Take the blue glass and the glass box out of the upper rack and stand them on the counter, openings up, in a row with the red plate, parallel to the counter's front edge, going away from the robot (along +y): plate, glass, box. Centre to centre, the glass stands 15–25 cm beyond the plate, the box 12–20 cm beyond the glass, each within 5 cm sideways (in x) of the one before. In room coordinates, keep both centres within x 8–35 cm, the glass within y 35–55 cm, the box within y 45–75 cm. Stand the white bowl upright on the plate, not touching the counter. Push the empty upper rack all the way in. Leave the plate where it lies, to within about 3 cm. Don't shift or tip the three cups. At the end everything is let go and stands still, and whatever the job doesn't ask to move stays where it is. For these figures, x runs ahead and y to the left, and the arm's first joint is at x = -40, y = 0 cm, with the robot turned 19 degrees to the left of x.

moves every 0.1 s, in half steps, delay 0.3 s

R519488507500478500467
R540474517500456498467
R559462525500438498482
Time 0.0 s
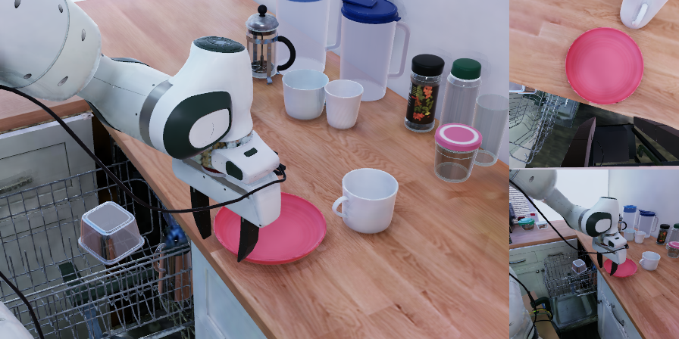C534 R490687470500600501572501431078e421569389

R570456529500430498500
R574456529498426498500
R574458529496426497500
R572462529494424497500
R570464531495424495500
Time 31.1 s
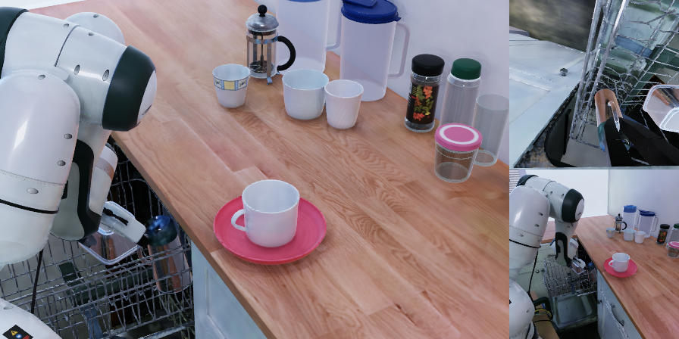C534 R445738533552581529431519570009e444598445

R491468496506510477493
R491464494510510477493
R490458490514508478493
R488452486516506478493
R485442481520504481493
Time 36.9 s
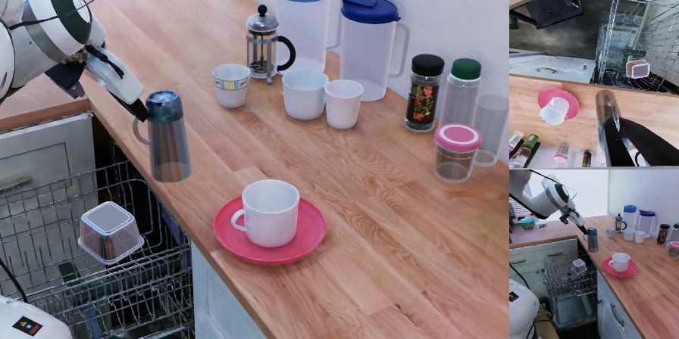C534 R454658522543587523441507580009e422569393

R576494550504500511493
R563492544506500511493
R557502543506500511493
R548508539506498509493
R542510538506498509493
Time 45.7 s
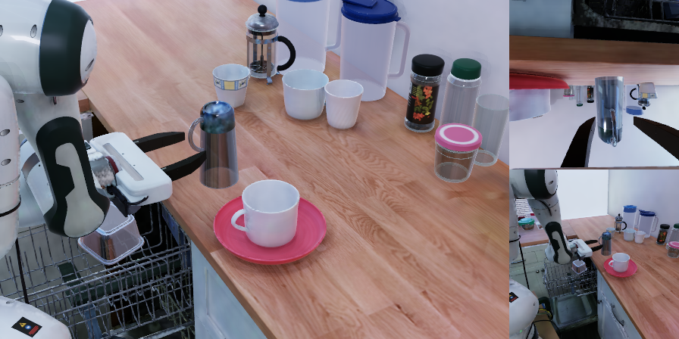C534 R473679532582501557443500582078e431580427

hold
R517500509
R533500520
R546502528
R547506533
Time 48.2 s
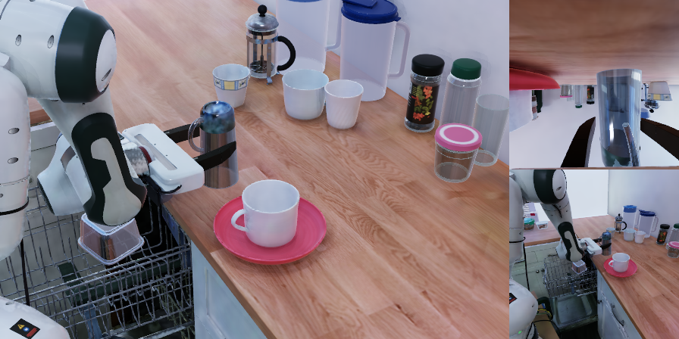C534 R486679541583501556444500583078e436583431

R501496496
R501496496
R501496496
R501496496
R501496496
R501496496
R501496496
R501496496
R501496496
R501496496
R501496496
R499496496
R499496496
R499498496
R499500496
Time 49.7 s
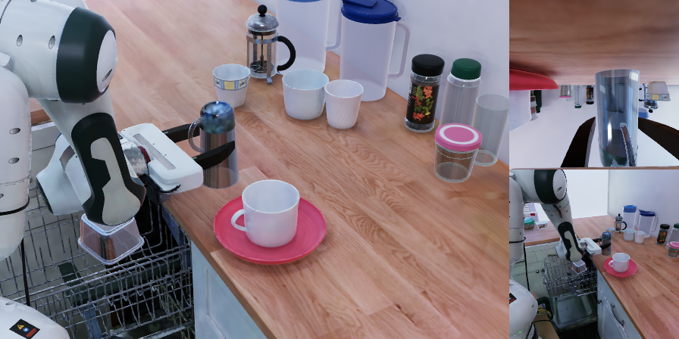C534 R486679541583501556444500583078e436583432

R499502496
R499502496
R499502496500500498491
R499500496502500498491
R500498498502500498482
R498498500502500500482
R498500502502500500482
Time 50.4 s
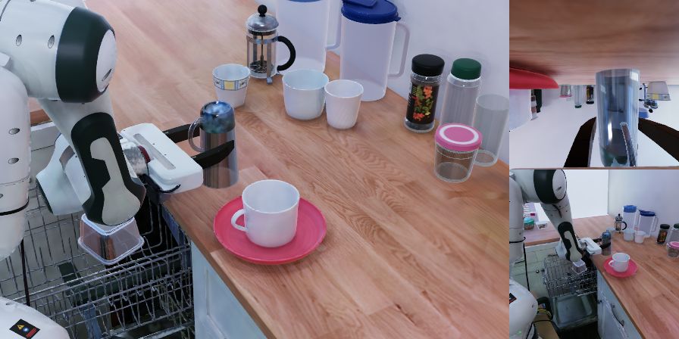C534 R486679541583501556444500583072e436583431

R498500502502500500491
R498500502502500500491
R498500502502500500491
hold
hold
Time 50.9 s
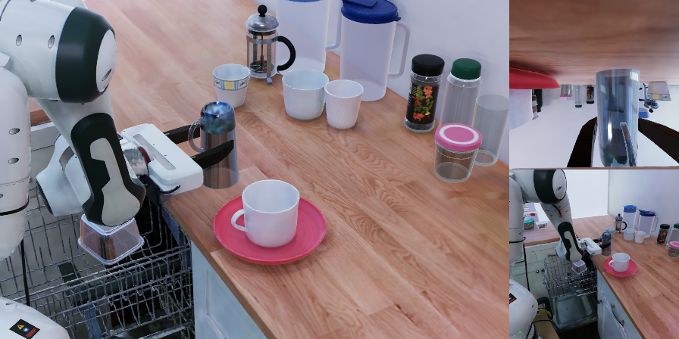C534 R486679540583500556444500583069e436583431

hold
R498478502486500489490
R500456502469500478490
R500452500446500464490
R502452498431500455490
R503464494422500449490
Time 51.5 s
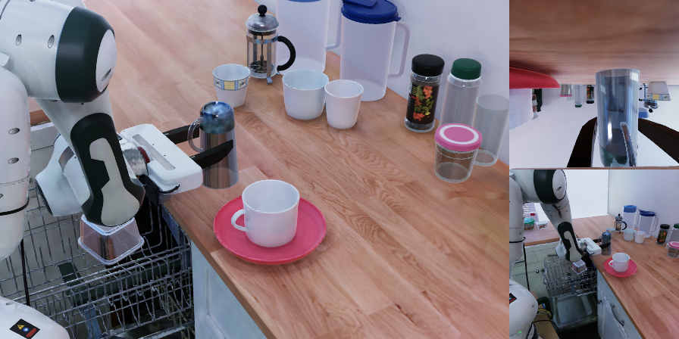C534 R485678541583500556444503583069e436583431

R505472493418502449490
R506478491416502446490
R505480493414504446490
R505482493414504446490
R505484493414504446490
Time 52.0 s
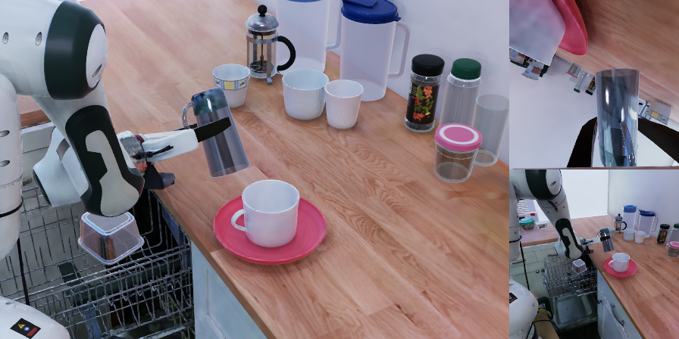C534 R485672541582498557452554570069e434581428

R505492493414504448490
R507498493414504448490
R507502493412504448490
R507502495412504446490
R505504495414504446490
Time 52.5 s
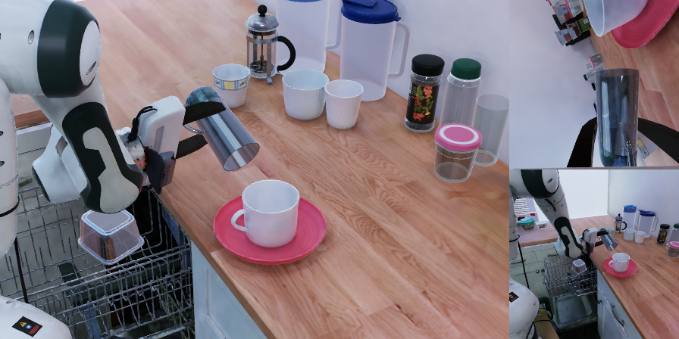C534 R485670541582498558482594529069e433580426

R505504497414504446490
R505508497414504446490
R507510497414504446490
R509516497414506446490
R509524497412506446490
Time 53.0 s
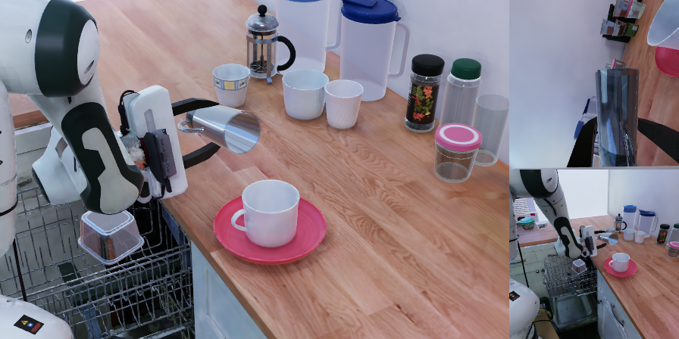C534 R485670541582498558519595476069e433580426

R508530499412506446490
R508534501412504446490
R508536501414504444490
R509536504414504444490
R509542504431504453490
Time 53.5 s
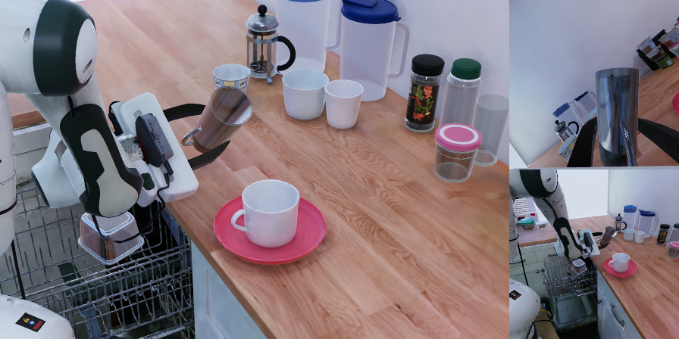C534 R485673540582499558548557433069e432580427

R509546506447504464490
R509536508467504478490
R508524510480504486490
R510510512489504492490
R510502514493504493490
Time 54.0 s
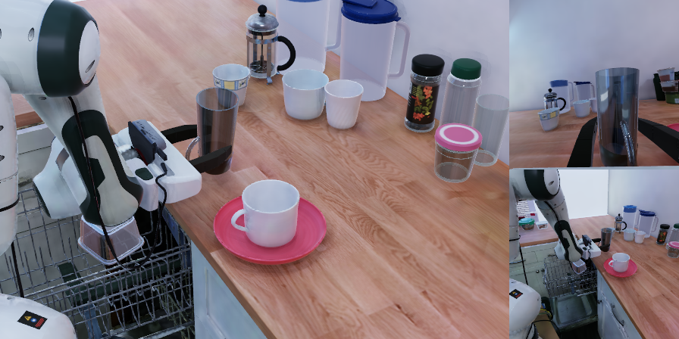C534 R485679538582501557557508418069e432582430

R510500514495504495490
R510500514495504495490
R510502514
R506504509
R505506505
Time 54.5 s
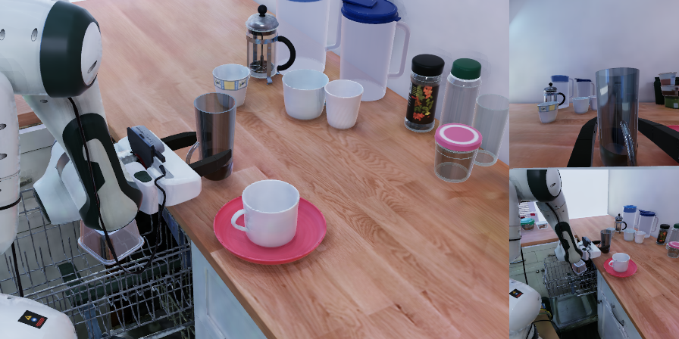C534 R485681538582500557557501418069e432583432

R502506502
hold
hold
R500496498
R500496498
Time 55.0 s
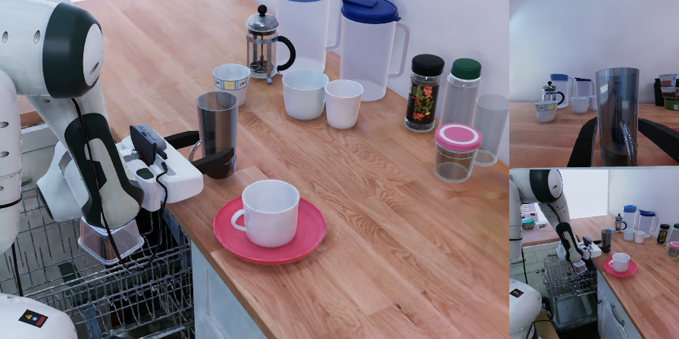C534 R486682540583500556556499417069e432584434

R498502498
R498508498
R498510498
R500516498
R500518498
R500516498
R500518500
R500518502
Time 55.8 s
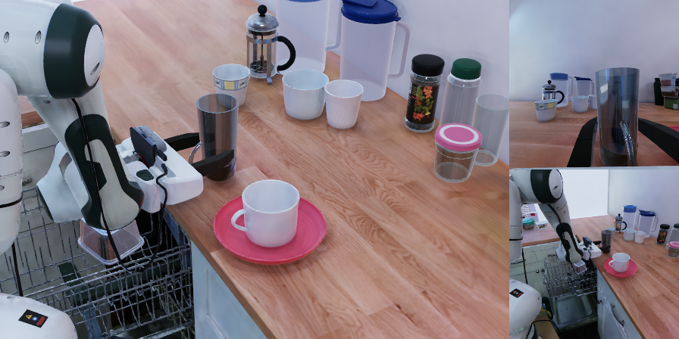C534 R486683540583501556556499417069e432585434

R500516502e487508514
R500518502e487510516
R498520502
R496520501506498503490
R498520502503498505490
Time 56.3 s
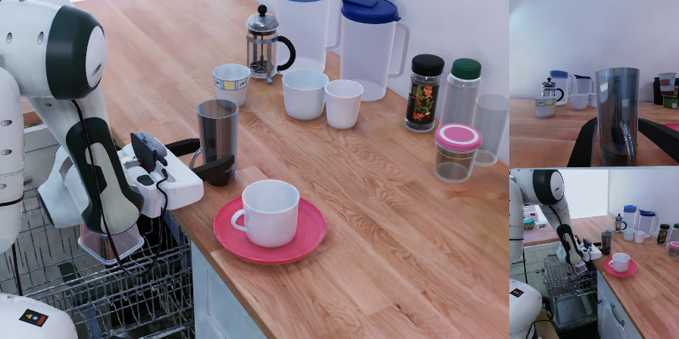C534 R486685539583500555555498417069e432586436

R500520500
R500500500500500500490
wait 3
R500500500500500500514
R500500500500500500510
R500502500500500500507
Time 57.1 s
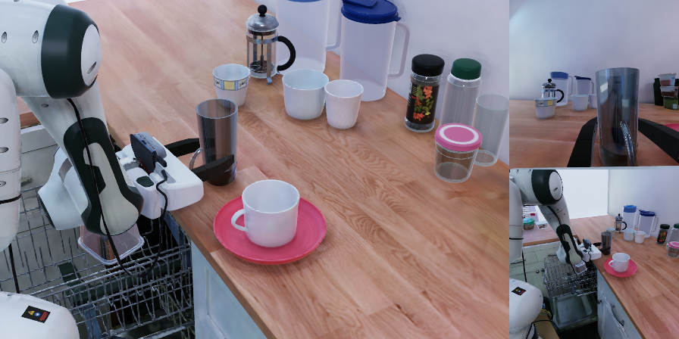C534 R486685540583499556555498417069e431586437

R498506498
R499506496
R499506496
R499506496
R499506496
R499506496
R498506498
R498504498
hold
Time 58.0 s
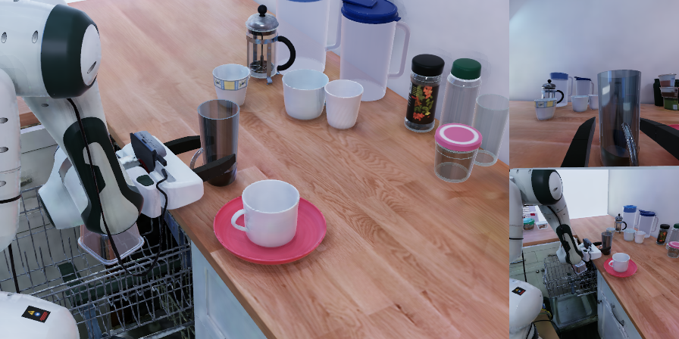C534 R486685540583498555555498417078e431586437

hold
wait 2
R473498481
R444496462
R418490445
R402480434504498501500
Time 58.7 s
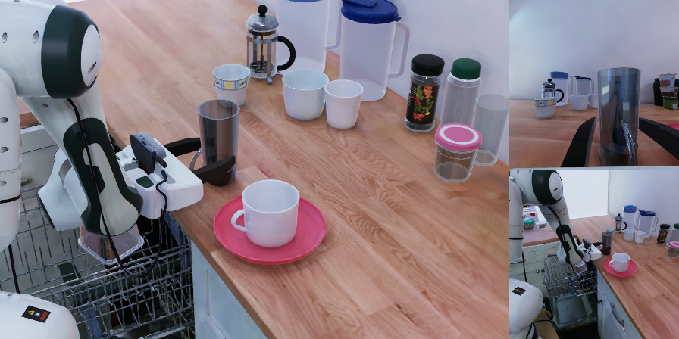C534 R486686540583499555555498417078e430586437

R403468440512502510500
R412458448520506522500
R424448468538514539500
R433440486550518552500
R435440501556522563500
